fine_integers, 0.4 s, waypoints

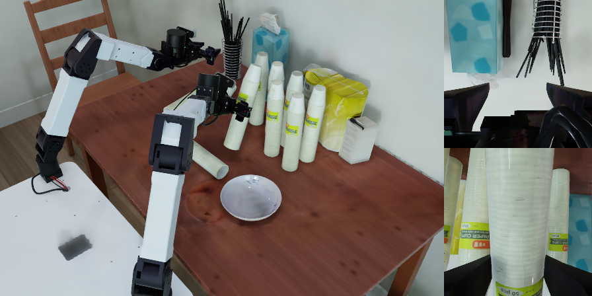R 542 16 187, 90 5 -44, -8 99 -6, 46. L 638 311 238, 97 17 -16, -17 98 -3, 77. Camera -237 -854 988, 48 60 -64, 78 -62 0
54239,1614,18682,-1222,20184,-63,4616,63771,31113,23841,-1758,17263,1009,7680

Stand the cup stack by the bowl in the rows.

59649,7896,18012,-2024,17912,1697,2759,63767,31113,23860,-1755,17256,1006,7791
